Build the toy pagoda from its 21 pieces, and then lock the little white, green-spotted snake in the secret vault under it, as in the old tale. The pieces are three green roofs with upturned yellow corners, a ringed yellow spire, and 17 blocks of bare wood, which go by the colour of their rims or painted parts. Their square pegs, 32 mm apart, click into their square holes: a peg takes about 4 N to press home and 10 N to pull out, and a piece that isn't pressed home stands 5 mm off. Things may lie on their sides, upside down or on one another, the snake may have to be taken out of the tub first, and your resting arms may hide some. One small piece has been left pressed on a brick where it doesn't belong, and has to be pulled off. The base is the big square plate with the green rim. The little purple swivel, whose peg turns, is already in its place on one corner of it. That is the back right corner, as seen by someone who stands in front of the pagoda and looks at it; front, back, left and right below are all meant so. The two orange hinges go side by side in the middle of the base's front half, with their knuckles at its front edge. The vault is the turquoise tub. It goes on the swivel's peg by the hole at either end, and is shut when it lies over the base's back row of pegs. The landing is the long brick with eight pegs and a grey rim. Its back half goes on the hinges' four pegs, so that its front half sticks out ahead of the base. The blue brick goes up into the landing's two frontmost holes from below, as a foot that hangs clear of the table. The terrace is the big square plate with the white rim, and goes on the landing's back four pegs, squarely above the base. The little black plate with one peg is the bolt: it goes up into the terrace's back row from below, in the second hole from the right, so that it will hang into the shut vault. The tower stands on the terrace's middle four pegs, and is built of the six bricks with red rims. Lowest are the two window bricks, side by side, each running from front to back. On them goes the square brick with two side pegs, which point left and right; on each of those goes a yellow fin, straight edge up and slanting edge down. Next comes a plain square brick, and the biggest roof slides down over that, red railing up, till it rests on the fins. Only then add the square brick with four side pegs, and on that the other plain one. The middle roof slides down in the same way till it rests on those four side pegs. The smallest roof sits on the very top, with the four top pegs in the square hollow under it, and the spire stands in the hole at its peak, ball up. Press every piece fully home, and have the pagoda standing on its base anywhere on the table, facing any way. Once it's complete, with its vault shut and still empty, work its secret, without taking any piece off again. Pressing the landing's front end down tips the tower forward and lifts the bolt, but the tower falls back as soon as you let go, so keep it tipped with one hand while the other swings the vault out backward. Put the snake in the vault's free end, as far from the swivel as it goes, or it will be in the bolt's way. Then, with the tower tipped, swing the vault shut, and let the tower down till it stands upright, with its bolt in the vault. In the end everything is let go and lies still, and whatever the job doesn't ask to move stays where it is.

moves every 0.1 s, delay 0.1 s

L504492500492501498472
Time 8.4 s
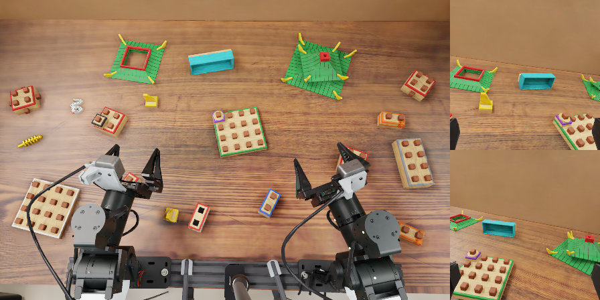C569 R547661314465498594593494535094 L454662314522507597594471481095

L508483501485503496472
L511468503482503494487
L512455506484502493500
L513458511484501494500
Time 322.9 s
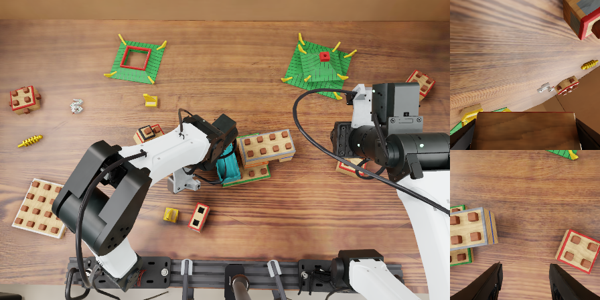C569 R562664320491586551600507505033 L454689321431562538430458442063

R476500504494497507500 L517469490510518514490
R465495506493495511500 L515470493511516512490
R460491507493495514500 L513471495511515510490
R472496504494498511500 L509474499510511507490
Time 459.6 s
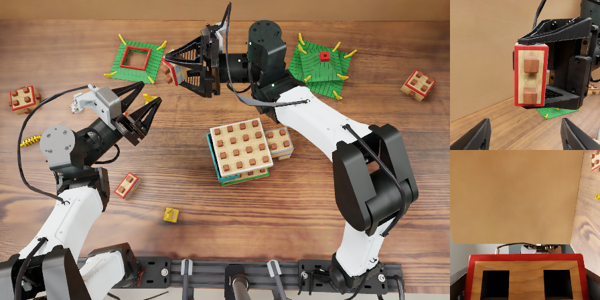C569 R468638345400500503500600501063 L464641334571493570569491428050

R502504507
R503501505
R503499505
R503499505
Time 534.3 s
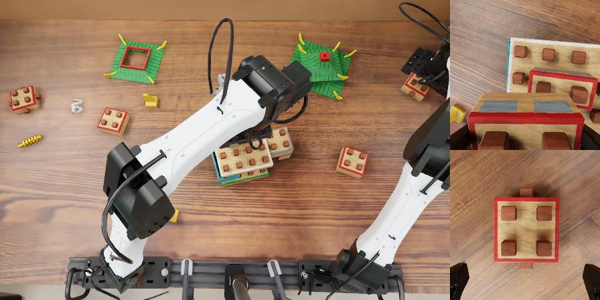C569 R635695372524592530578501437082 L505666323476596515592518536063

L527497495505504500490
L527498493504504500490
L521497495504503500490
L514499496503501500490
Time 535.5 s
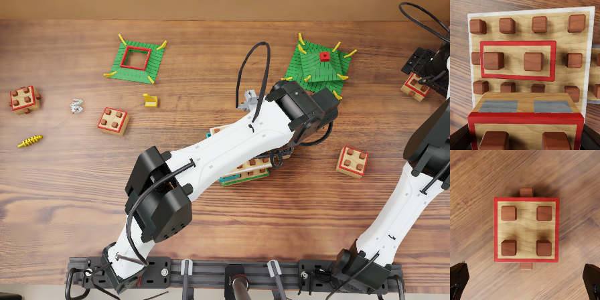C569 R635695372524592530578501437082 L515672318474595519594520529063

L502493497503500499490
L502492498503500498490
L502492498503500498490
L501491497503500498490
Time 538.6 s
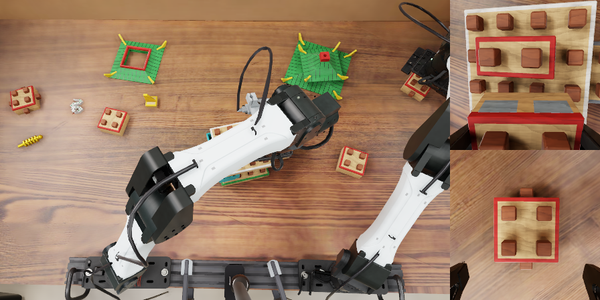C569 R635695372524592530578501437082 L515674317473594519594520529063

L502489500503500497490
L502489500502500498490
L501490499
L502491500502500498490
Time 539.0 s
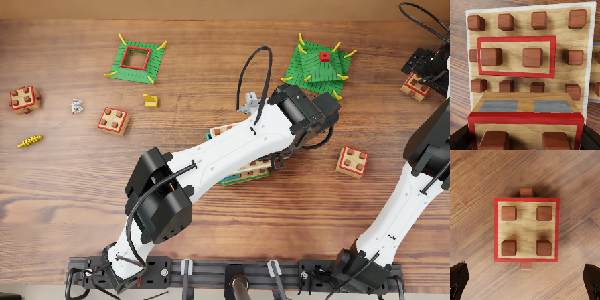C569 R635695372524592530578501437082 L515673317474595520594520529063

L502491500502500498490
L500496501502500497490
L498500501503500497490
L495502500502500498490
L493502500
L495500500
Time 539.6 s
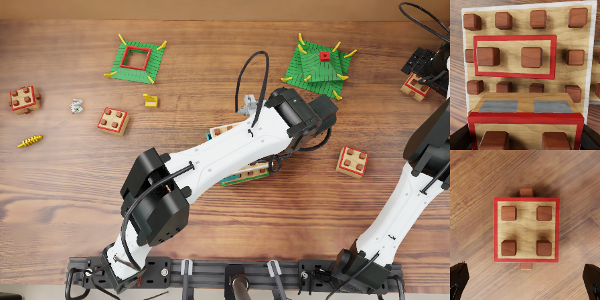C569 R635695372524592530578501437082 L515675317475595521594518529063

L496500500
L496501501
L495502502
L495500502501500499490
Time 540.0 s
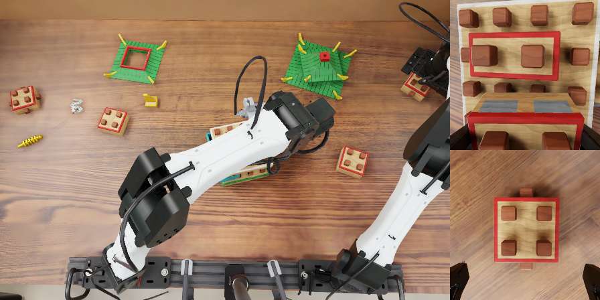C569 R635695372524592530578501437082 L515677317476595521594518529063

L495497502
L496496501
L496495502
L496495502
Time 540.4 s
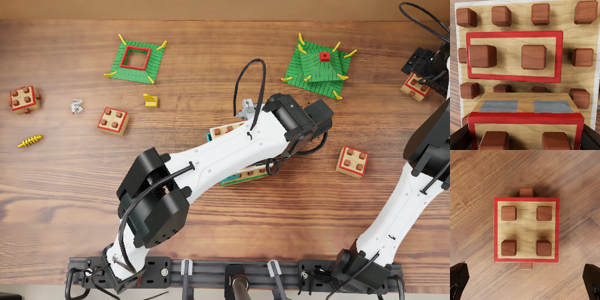C569 R635695372524592530578501437082 L514678317476595521594518529063

L496495502
L497495502
L497495501
L497496501
L497497501
L498497501
L498497501
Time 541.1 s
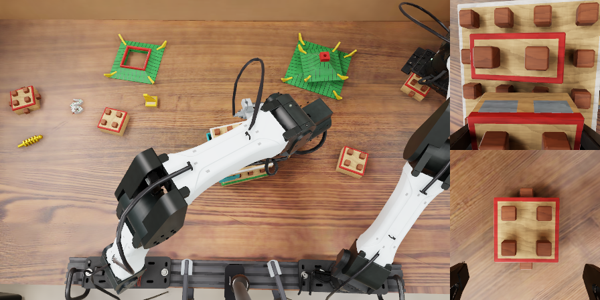C569 R635695372524592530578501437082 L514677317476595521594517529063

L498497501
L498497501
L498497501
L498497501
L498497501
L499497501
L499499501
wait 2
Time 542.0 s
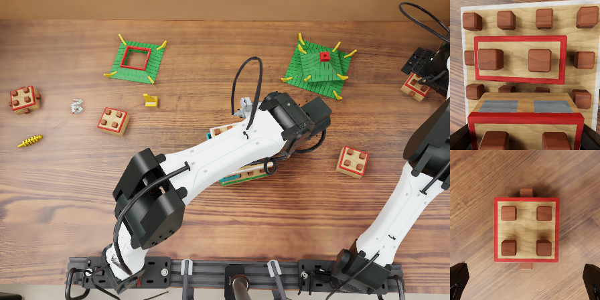C569 R635695372524592530578501437082 L514677317476595522594517529063

L500501501
L500503502
L499504502
L499505502500500500490
L499503501
hold
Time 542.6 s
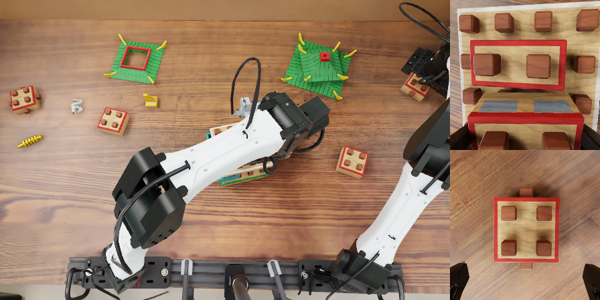C569 R635695372524592530578501437082 L514678318477595522594516529063

hold
hold
L498500501
L497500502
L496500503
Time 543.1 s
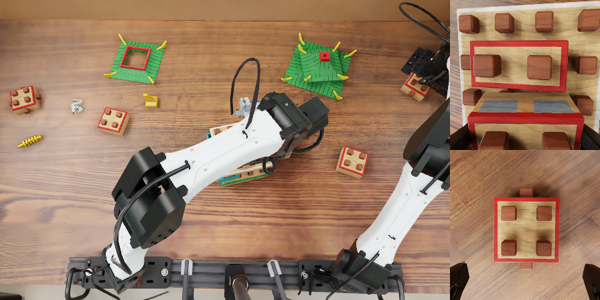C569 R635695372524592530578501437082 L513678318477595522594516529063

L496500502
L497501502
L497501501
L497501501
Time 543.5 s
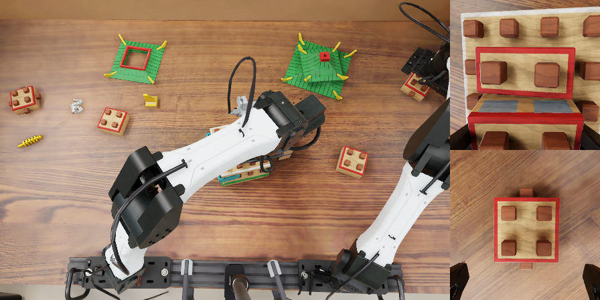C569 R635695372524592530578501437082 L512678319477595522594516529063

L497501502500499501490
L497501502
L497501502
L498501502
L498501502
L497501502
L497501502
L497501502
L497501502
L497501502
L498501502
L498501502
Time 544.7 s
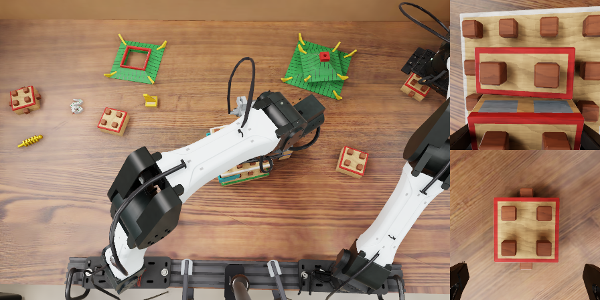C569 R635695372524592530578501437082 L512678319477595522594516529063

L498501502
L498501502
L498501502
L498501502
L498501502
L498501502
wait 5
L499501501499500498490
L499501501498501495490
L497502500495501493490
L498501498494501490490
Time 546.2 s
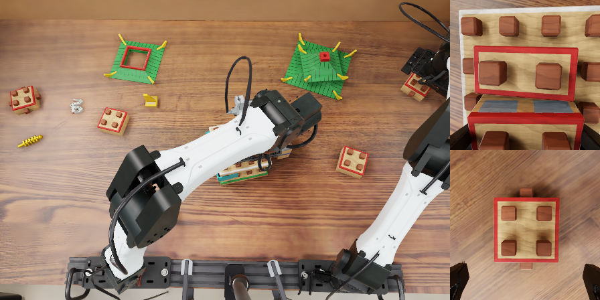C569 R635695372524592530578501437082 L511679320479596520594515530063

L498501498493501490490
L499502496492502490490
L501502494492502490490
L501503493492502490490
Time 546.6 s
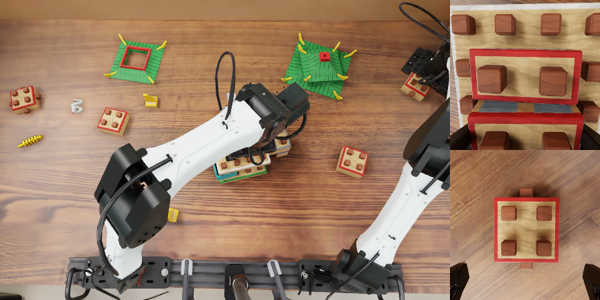C569 R635695372524592530578501437082 L510679321487598515595508530063

L501503492493502492490
L502504491493502494490
L502506491493502496490
L501507490494502498490
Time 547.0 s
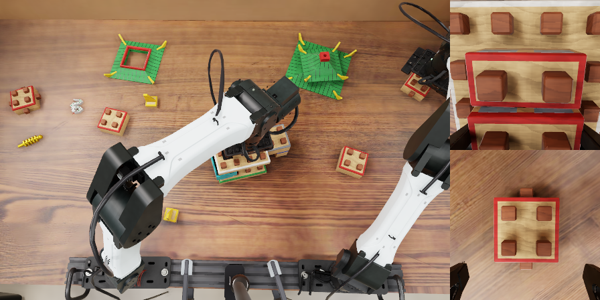C569 R635695372524592530578501437082 L510680321493599511596503529063

L500513487493502499490
L499519485491502501490
L498523483489501502490
L497526482488501503490
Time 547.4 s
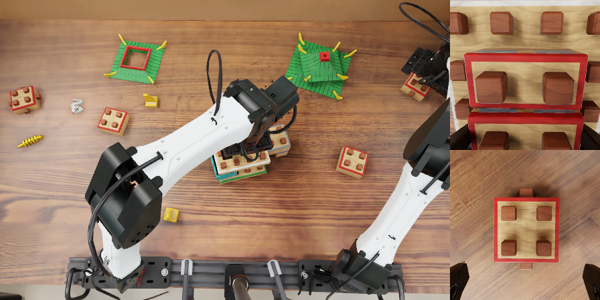C569 R635695372524592530578501437082 L510680321494599511596502529063

L497529481487501504490
L497528481487501504490
L496531480487501504490
L496534479486501505490
L495536478485501505490
L494537477484501506490
L494537476484501506490
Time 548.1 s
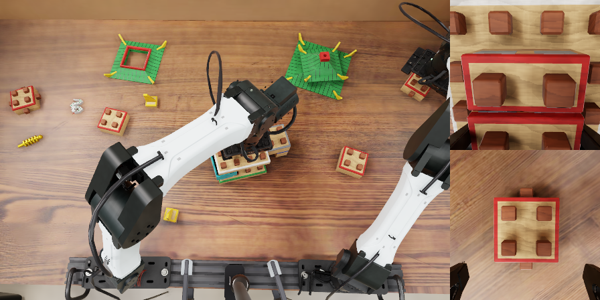C569 R635695372524592530578501437082 L510681321494599511596502529063

L494536476484501506490
L494536477485502507490
L494536477486502507490
L494536477486502507490
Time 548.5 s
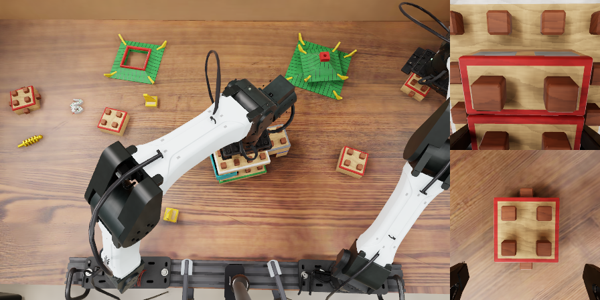C569 R635695372524592530578501437082 L510681321496599509596502530063

L494535477486502507490
L495535477486502507490
L495535477486502508490
L494535477486502508490
R503508504 L496526482490501506490
R507516508 L497518488493501504490
R510526512501500500500 L499509493496501502490
R512536514 L500501499500500500490
R511537510 L500501498499500500514
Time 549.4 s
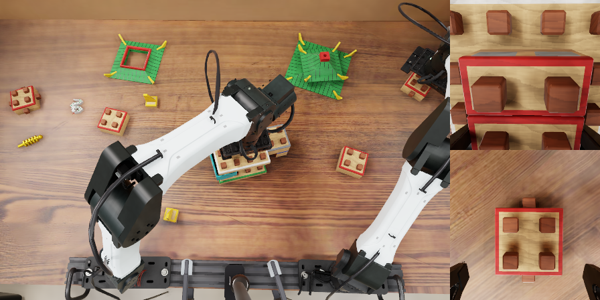C569 R636698374524592532578501437082 L510681321496600509596501530063

R510533508 L500502498499500501512
R509524508 L501495498500500500510
R508518508 L506489495
R506513506 L510477492499502497500
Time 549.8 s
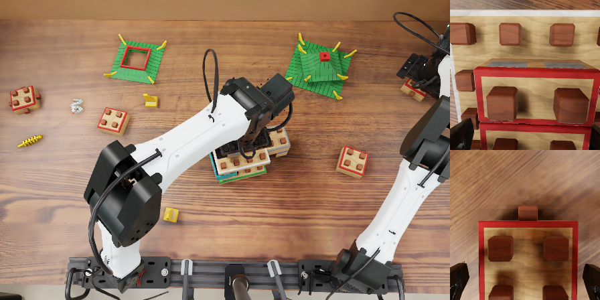C569 R638707376524592530577501437082 L508681322493599510595503531075

R505510503 L512465492499502496500
R504508502 L507457497501502494500
R504507502 L501456500502503493500
R504508502 L500463501502504492500
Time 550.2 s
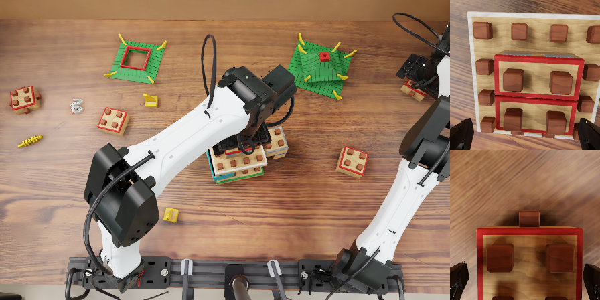C569 R638708377524592531577501437082 L506673321491599508595506531075

R504508502 L490469505504505490500
R504507502 L482475507505507490500
R504508502 L474481505504509491500
R504507502 L470488502502510493500
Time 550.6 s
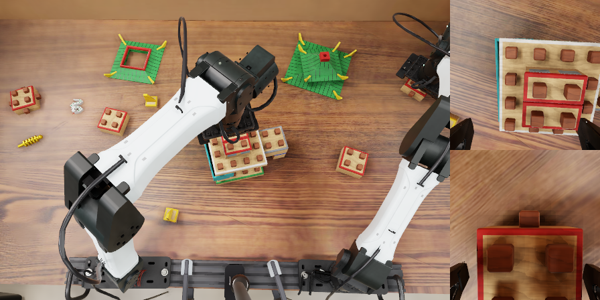C569 R638708377524592531577501437082 L498664326495599514595500532075

R504508502 L471493499502512494500
R504508502 L473495498502513494500
R504508501 L473495495503513494500
R504508501 L473496493504514494500
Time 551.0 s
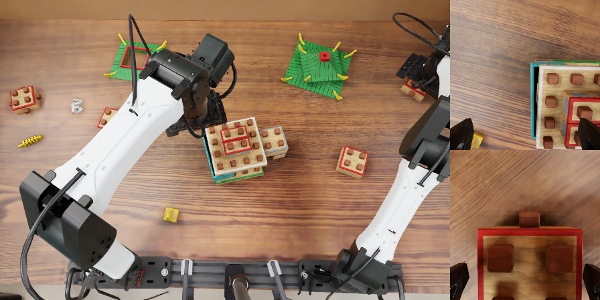C569 R638708377524592531577501437082 L483662329497598520596497529075

R504508501 L474497492504514494500
R504508501 L475498490504514495500
R504508501 L476500489505515495500
R504508501 L477501489506515496500
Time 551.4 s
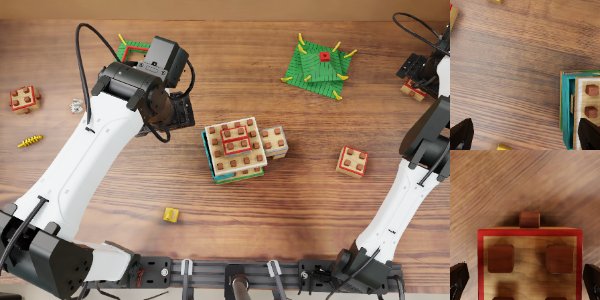C569 R639708377524592531577501437082 L468661329498596527597495525075

R504508501 L477502487506515497500
R504508501 L480503486506515498500
R504508501 L484504486506515498500
R503507501 L493504490505514498500
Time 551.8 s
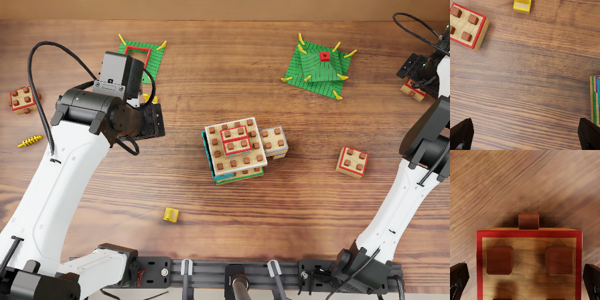C569 R639708377524592531577501437082 L454662326497594534598496520075

R502505501 L498504491504514498500
R501502501 L501505492503513497500
L502504493503512497500
L505503495503511497500
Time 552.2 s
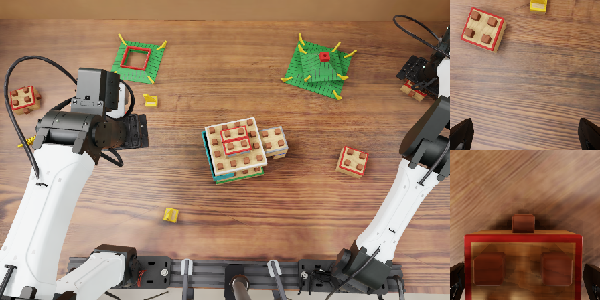C569 R640710377524592530577500437082 L446663323495592538599499515075

L508502496503510496500
L509502497503510496500
L509502497503509495500
L509502498503509495500
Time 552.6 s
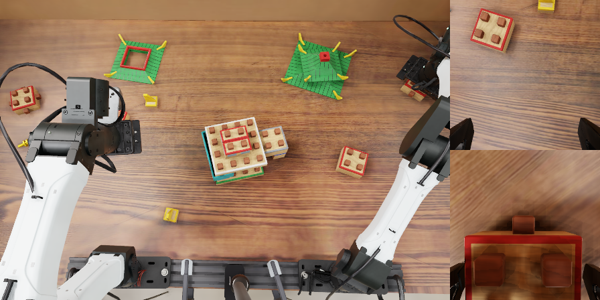C569 R640710377524592530577500437082 L443664322493591541599501513075

L509502498503509495500
L512502499502509495500
L515501500502509495500
L517501502502508494500
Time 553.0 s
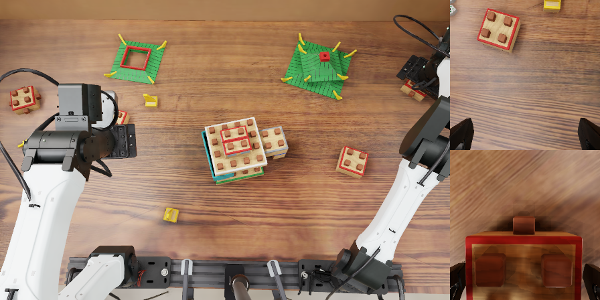C569 R640710377524592531578501437082 L440664320493590542599503512075

L517500502502508494500
L517500502501508494500
L516500502501507494500
L516500502501507493500
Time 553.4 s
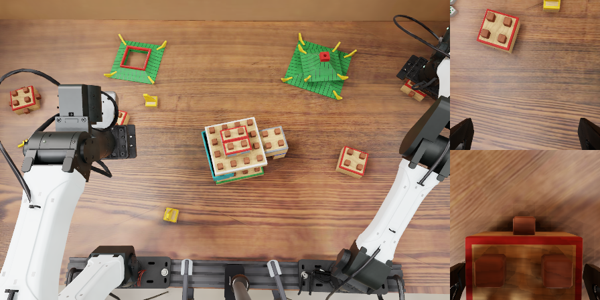C569 R640710377524592531578501437082 L440665320493590542599503511075

L517500502501507493500
L517500502501507493500
L517500502502507494500
L517500502502507494500
L517500502501507494500
L517500502501507494500
L517500502501507494500
L517500502501507494500
L517500502501507494500
L517500502501507494500
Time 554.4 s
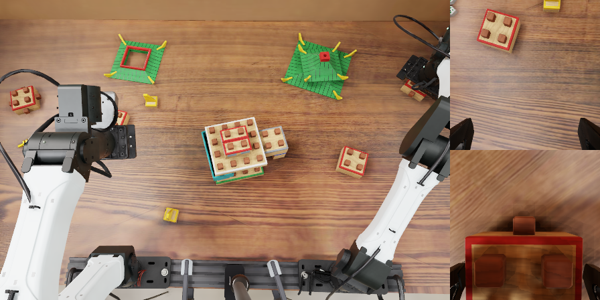C569 R640710377524592531578501437082 L440665320493590543599503511075

L515500502501506494500
L512500502501505495500
L509500501501504497500
L507500501501503498500
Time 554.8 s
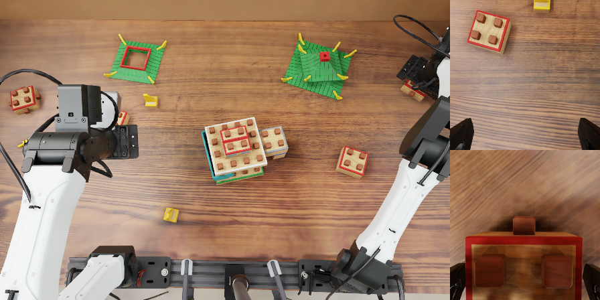C569 R640710377524592531578501437082 L443665321497590543600499508075

L506500500501503498500
L505500500500503498500
L505500500
L505500500
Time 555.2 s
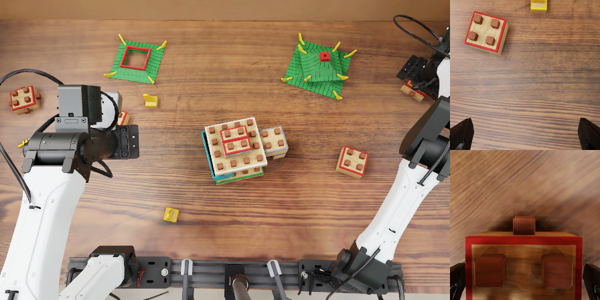C569 R640710377524592531578501437082 L443665321499590543600498507075

L504500500
L504500500
R500500500500500500460 L504500500
R499500500500500500460 L504500500
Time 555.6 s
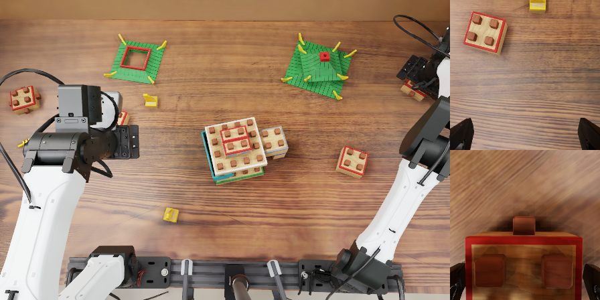C569 R640710377524592531578501437072 L443665321499590543600498506075

R500500500500500500460 L504500500
R500499500500500500460 L504500500
R500499500500500500460 L503500500
L502500500
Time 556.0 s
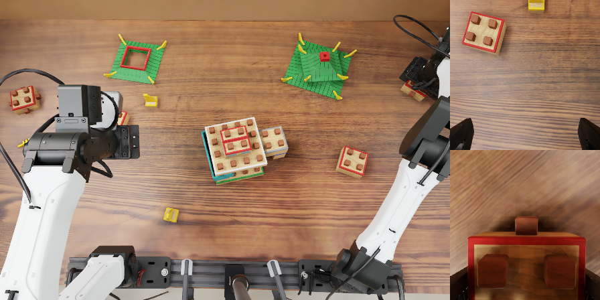C569 R640710377524592531578501437063 L444665321500590543600498506075

hold
hold
hold
R500485500 L510506494497501499479
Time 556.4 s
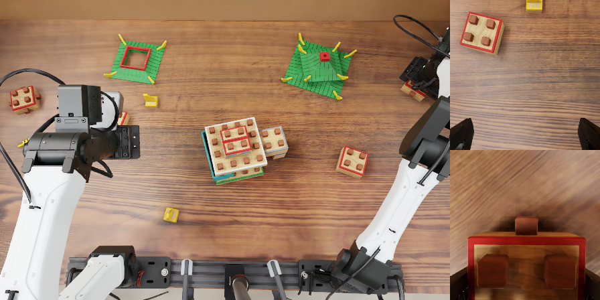C569 R640710377524592531578501437063 L444664321500590543600497505075

R500472500 L519512488493502498479
R494460501501499499490 L526518480489503497490
R489456502503497498490 L526521476488501497500
R483456500502496499490 L524521476488500497500
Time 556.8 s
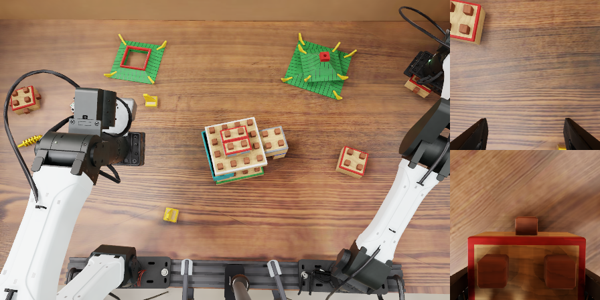C569 R639704377523593529578501437063 L451668316504593536600496498054

R475448498503494498490 L522520474487500498500
R468437502507492497490 L520519472487500499500
R460434501508490497490 L520520471486500499500
R466449500506492498490 L513515479490498500500
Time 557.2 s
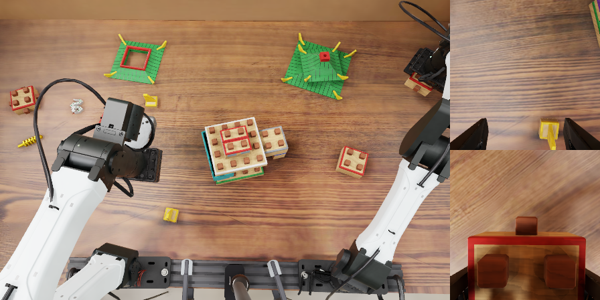C569 R634696375522593529580500440063 L458674306507597523600495493054

R466460494504492498490 L512514478490498501500
R464468488502492499490 L512515472488499502500
R459464485502491499490 L513518466486499504500
R466463491504492499490 L508514476490498503500
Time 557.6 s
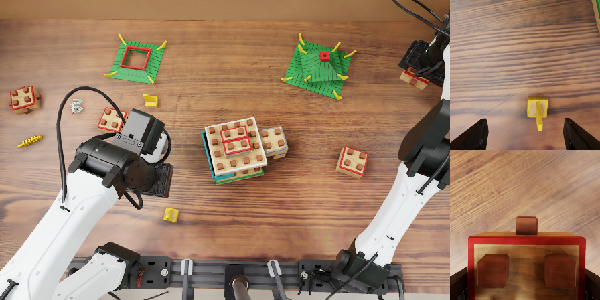C569 R626688373520593532584500446063 L463678298506599511599495490054

R466461490505492499490 L505515479491497504500
R464464484504492499490 L503517478490498505500
R459465479503491499490 L504520473489499506500
R466468486504492499490 L501515481492498505500
